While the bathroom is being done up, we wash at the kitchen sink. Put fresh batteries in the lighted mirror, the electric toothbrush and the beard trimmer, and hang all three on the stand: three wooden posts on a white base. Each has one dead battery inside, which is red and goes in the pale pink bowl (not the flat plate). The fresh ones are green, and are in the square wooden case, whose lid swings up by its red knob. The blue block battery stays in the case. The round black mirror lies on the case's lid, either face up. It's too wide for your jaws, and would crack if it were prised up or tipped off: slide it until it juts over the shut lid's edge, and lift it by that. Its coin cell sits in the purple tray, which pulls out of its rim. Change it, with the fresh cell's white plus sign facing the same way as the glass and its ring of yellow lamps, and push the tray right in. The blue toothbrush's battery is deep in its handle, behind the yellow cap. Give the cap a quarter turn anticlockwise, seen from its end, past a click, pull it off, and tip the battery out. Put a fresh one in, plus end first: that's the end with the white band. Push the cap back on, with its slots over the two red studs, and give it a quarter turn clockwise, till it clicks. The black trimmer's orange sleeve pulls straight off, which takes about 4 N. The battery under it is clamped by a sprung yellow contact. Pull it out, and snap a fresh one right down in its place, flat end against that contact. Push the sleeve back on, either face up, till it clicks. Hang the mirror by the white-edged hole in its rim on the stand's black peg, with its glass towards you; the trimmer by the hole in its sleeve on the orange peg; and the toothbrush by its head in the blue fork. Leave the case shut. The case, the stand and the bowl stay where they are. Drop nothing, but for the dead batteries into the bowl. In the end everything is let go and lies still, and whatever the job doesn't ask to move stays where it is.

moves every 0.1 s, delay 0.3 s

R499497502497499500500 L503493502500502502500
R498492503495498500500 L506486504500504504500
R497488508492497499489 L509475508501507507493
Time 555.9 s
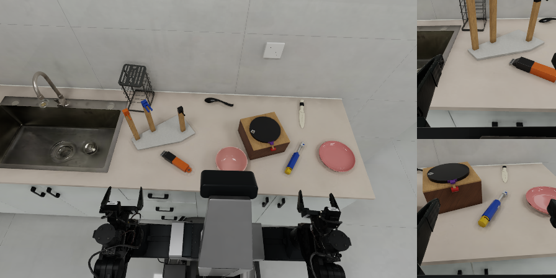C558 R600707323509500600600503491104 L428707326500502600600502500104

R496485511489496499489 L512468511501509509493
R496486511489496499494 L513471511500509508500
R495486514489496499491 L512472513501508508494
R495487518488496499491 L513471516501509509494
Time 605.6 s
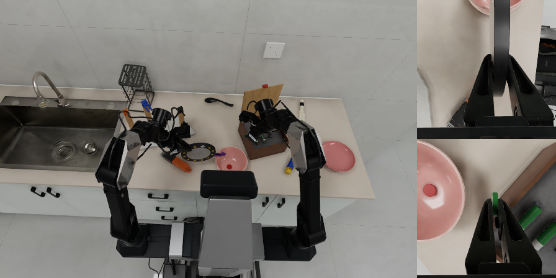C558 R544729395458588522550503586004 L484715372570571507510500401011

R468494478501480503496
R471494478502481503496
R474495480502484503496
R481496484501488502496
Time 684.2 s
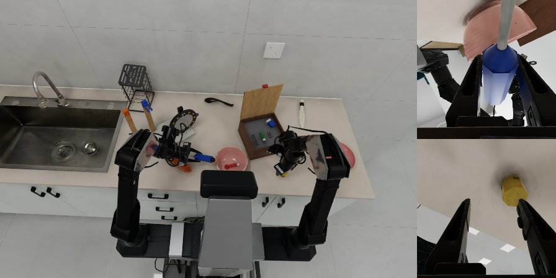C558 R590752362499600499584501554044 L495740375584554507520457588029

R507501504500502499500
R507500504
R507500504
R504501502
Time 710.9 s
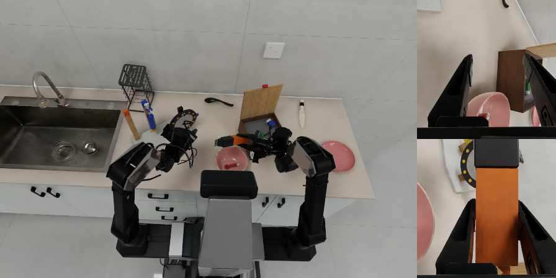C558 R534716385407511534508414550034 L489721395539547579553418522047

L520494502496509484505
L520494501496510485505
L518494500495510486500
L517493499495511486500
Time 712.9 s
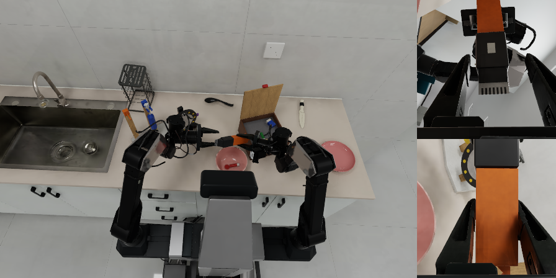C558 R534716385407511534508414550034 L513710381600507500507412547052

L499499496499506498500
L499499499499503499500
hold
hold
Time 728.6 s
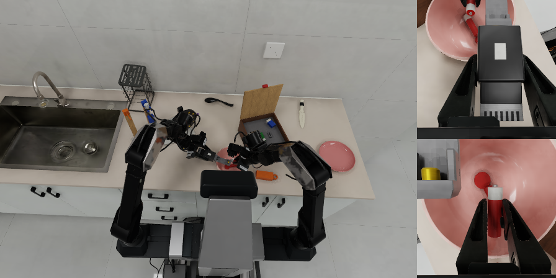C558 R534744371453584528535489593013 L504730372579558478466510406037

R500502501
hold
hold
R501501500500500501514
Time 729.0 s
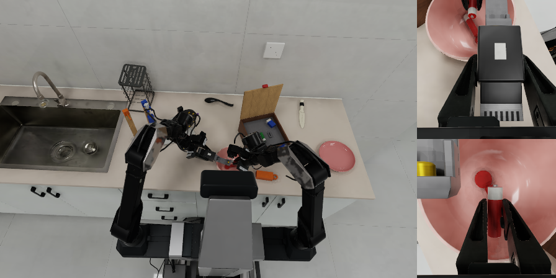C558 R534746371453584528535489593013 L504730372579558478466510406037

R501500500500500501513
R501500501500500500511
hold
hold
hold
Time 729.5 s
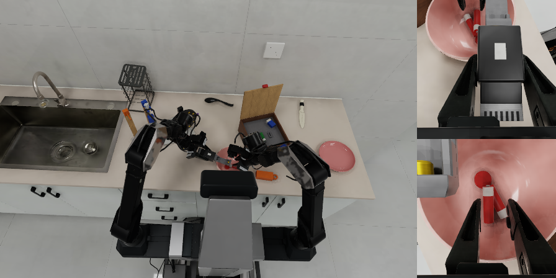C558 R534746371453584528535489593025 L504730372579558478466510406037

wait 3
R500493500
R500486501501501500500
R502477509500504500500
R505472514499507500500
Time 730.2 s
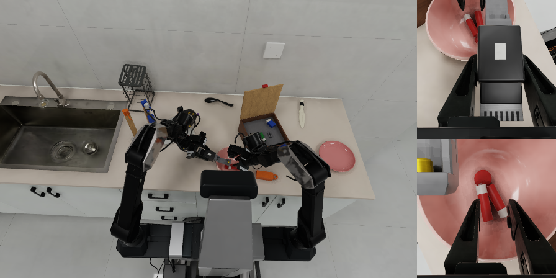C558 R535746371454585526535490593025 L504730372579558478466510406037

R510477524498513499500
R514484528496516498500
R517489530495517498500
R519492529494518498500
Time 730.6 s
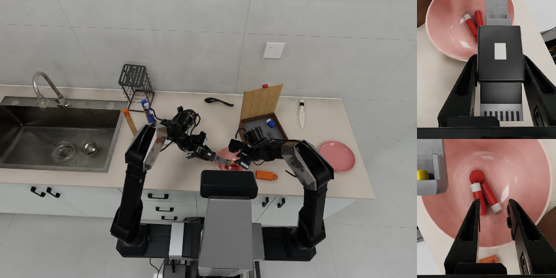C558 R537738375457586528543492590025 L504730372579558478466510406037

R521491527495518498500
R522491526495517498500
R523494525495517498500
R524498524495518497500
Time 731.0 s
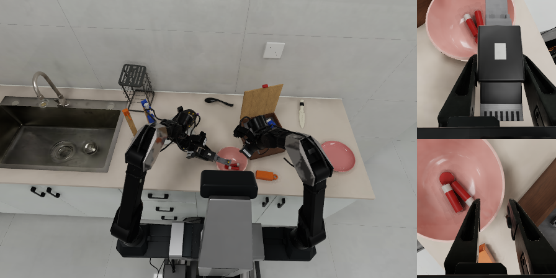C558 R544734385466589530563498577025 L504730372579558478466510406037

R526503522495518497500
R526506521496518498500
R526508519496518498500
R524507515496515498500
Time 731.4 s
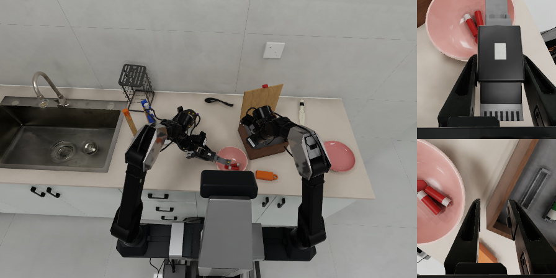C558 R553733394477592530580500560025 L504730372579558478466510406037

R518505512497511498500
R515504510498509498500
R512503508498508499500
R511503506498507499500
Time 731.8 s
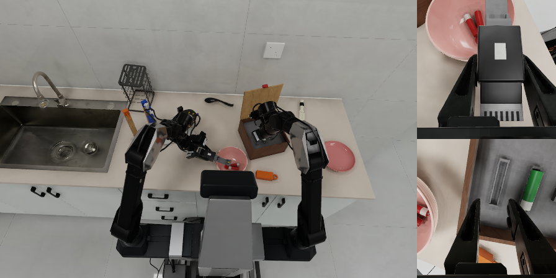C558 R563735399485595529591501542025 L504730372579558478466510406037

R510502506499506499500
R508502505499505499500
R506501503500504499500
R506501503500504500500
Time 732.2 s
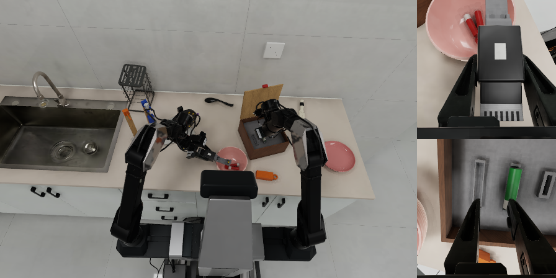C558 R567736402489595528594501534025 L504730372579558478466510406037

R506501503500505500500
R507501504500505499500
R504501503
R501500502
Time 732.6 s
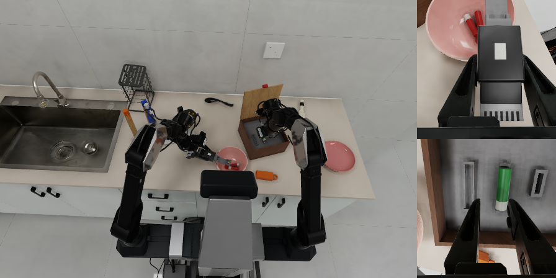C558 R569737403491596527596501529025 L504730372579558478466510406037

hold
hold
hold
R501502501
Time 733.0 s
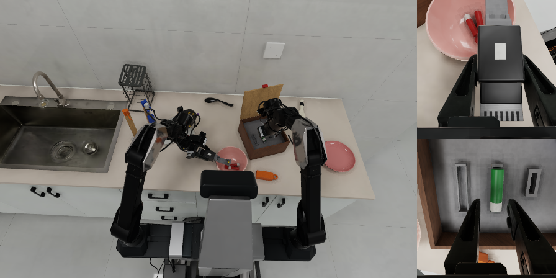C558 R570737403492596527596500528025 L504730372579558478466510406037

R502505502
R502510504
R502515504
R501516504
R500514503
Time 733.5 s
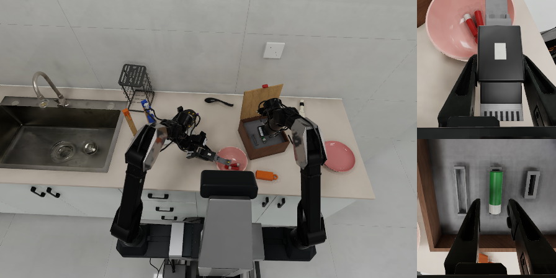C558 R570738404492596528596500527025 L504730372579558478466510406037

R500510503
R500507501
R500503501
hold
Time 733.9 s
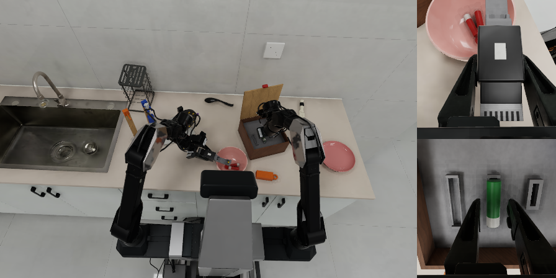C558 R570743406492596528596500526025 L504730372579558478466510406037

R500501501500500500474
R500501500500500500474
R501501500500500500487
R501500501500500500487
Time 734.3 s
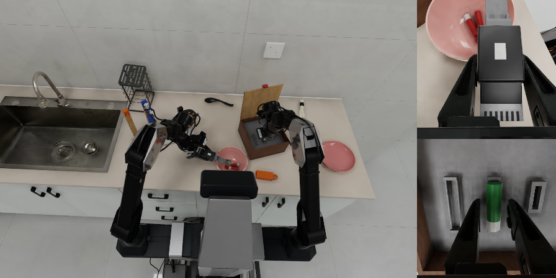C558 R570744406492596527596501526013 L504730372579558478466510406037

R501500501500500500487
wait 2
R501496500
R501491500
R500481500
R499472500
R503470497502504500490
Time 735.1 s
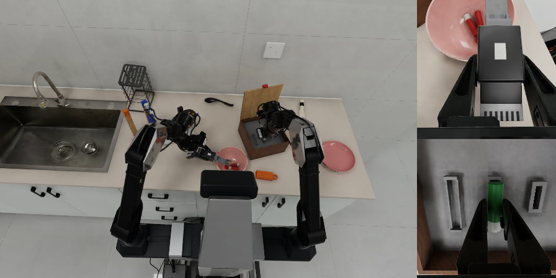C558 R571743405492596527597500526013 L504730372579558478466510406037

R507472494502508500490
R513481486500514501490
R518489482499517501490
R521494478498518501490
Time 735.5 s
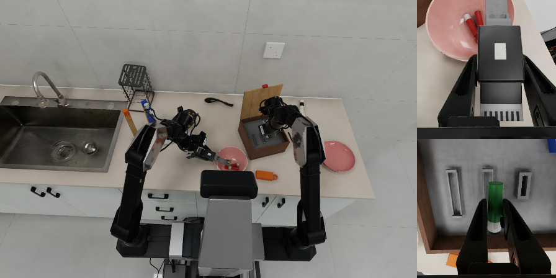C558 R573735404495596527598500521013 L504730372579558478466510406037

R521495477499518501490
R520495475500519500490
R519495474500519500490
R518496473500518500490
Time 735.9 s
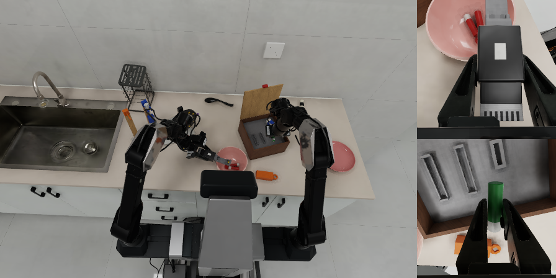C558 R581733397501597525600501495013 L504730372579558478466510406037

R519498473500518500490
R518504476500518500490
R518509480501519500490
R517516483501519500490
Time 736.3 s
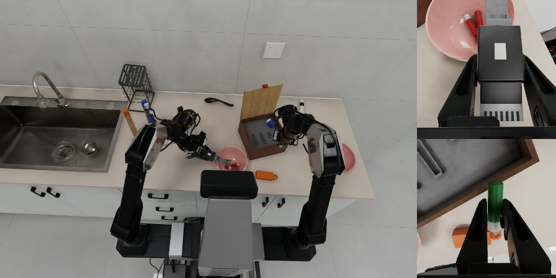C558 R589733387508597522595500468013 L504730372579558478466510406037

R517521485500519500490
R516524486500518500490
R516524486500518499490
R515523483500519499490
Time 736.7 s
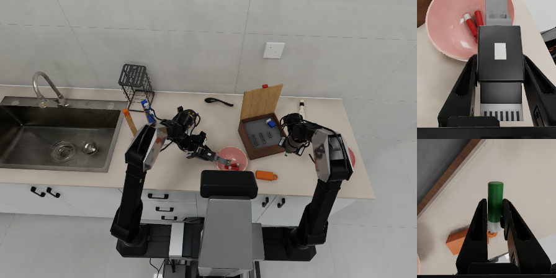C558 R596739380514597520582500443013 L504730372579558478466510406037

R515523482501519499490
R514522481501517499490
R512520482500515499490
R508514487500510500490
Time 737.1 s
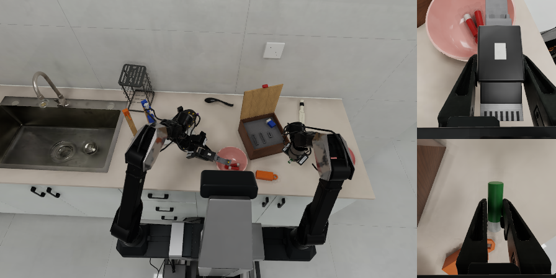C558 R603748375521596517564500423013 L504730372579558478466510406037

R504513492500506500490
R503512495501505500490
R502513495500504500490
R501511495500503500490
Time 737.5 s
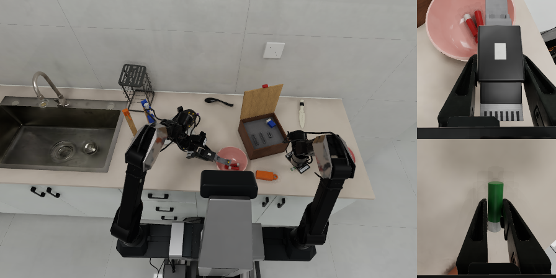C558 R607755370524596514551499414013 L504730372579558478466510406037

R500506497
R499505499
R499506501
R499508500
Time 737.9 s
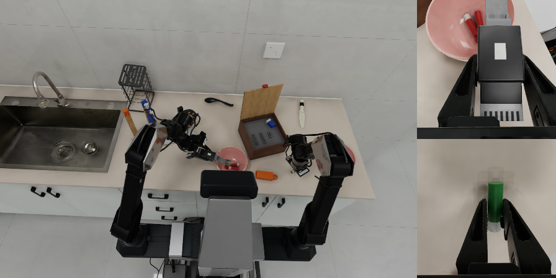C558 R608759368525596512547499412013 L504730372579558478466510406037

R499508499
R499504499
R498503499
R498502500
